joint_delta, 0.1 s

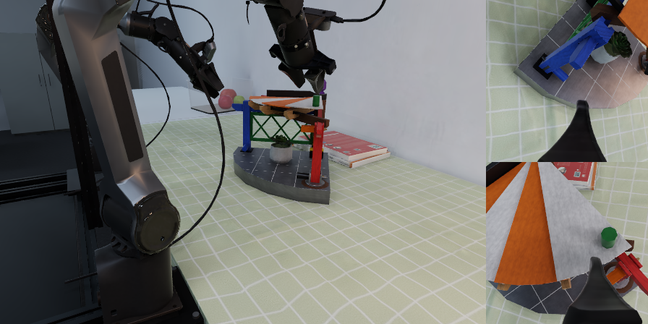R joints 19 83 -77 11 43 -1, 385 -129 261, 60 32 -74, 28 -94 -18, 40. L joints -7 69 -54 -35 46 7, 302 176 217, 55 -45 -70, -10 -87 48, 49. Camera -46 -676 337, 42 84 -34, 89 -45 0

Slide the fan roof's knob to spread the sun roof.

R489436590617463524501 L500500500500500500501
